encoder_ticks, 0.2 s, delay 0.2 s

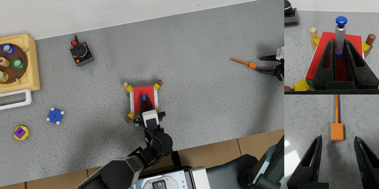R joints -40 145 -112 62 53 -104, 400 -498 36, 39 65 -65, 86 -51 1, 44. L joints -64 130 -53 -68 66 -9, 338 -9 133, 99 4 -16, 4 -100 2, 12. Camera 199 27 902, 20 -4 -98, -20 -98 0
1596,3699,768,2758,2647,867,44,1318,3532,1443,1269,2803,1947,12

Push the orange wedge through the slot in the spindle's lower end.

1616,3722,776,2730,2658,874,43,1318,3532,1443,1269,2803,1947,0
